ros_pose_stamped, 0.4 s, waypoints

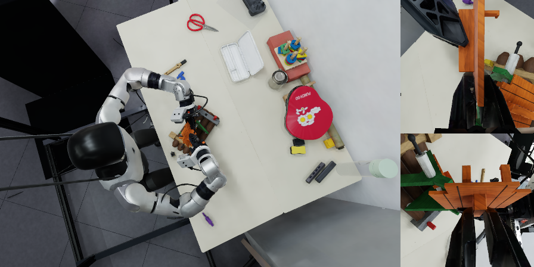R 265 -11 196, -9 79 -61, -22 58 79, 9. L 278 14 165, -12 -85 -51, -76 40 -51, 3. Camera 240 -160 1040, 7 17 -98, 93 -37 0
right_pose: {position: {x: 0.2649, y: -0.0113, z: 0.1961}, orientation: {x: -0.121, y: 0.888, z: 0.443, w: 0.008}}
right_gripper: {position: 0.0094}
left_pose: {position: {x: 0.2781, y: 0.0139, z: 0.1651}, orientation: {x: 0.340, y: -0.799, z: 0.427, w: 0.254}}
left_gripper: {position: 0.0026}

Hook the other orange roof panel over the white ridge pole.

right_pose: {position: {x: 0.2631, y: -0.0104, z: 0.1964}, orientation: {x: -0.125, y: 0.887, z: 0.445, w: 0.005}}
right_gripper: {position: 0.0000}
left_pose: {position: {x: 0.2779, y: 0.0135, z: 0.1655}, orientation: {x: 0.342, y: -0.797, z: 0.429, w: 0.252}}
left_gripper: {position: 0.0176}
